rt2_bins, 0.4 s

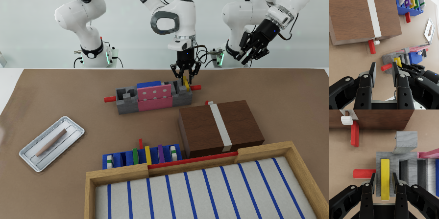R 324 92 98, 37 7 -93, 17 -98 0, 36. L 354 300 255, 37 -59 -72, -8 -79 60, 30. Camera 1060 -13 860, -60 1 -80, 1 100 0

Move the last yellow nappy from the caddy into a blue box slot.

0 128 128 128 129 128 128 255 128 128 128 128 128 128 167
